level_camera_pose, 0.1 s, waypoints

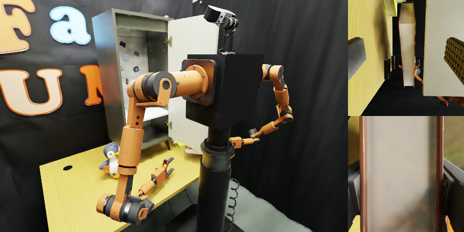R 324 646 1128, -98 3 -17, -3 -100 0, 41. L -9 655 910, 53 1 85, 1 -100 0, 72. Camera 739, 0 34 94, 100 0 0
R581662532402503483497400500041 L498664477553501585501400500072

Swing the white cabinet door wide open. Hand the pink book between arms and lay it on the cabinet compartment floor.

R574661527402503482497400500000
